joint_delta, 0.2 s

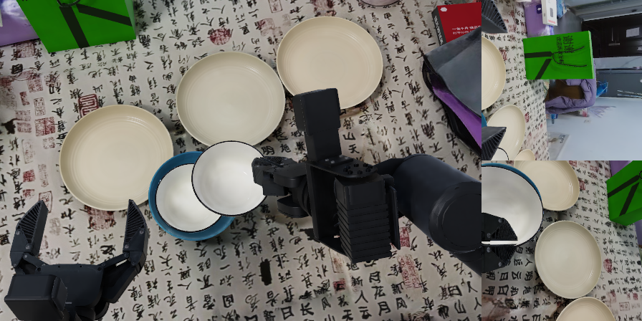R joints -16 -27 34 -124 -96 47 -72, 403 -13 143, 53 31 -79, 18 -95 -25, 5. L joints 45 15 6 -148 13 22 0, 376 225 226, 96 -15 -25, -15 -99 -1, 108. Camera 157 66 872, 33 -6 -94, -16 -99 0

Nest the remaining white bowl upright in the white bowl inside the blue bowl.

R467534533542528514530495
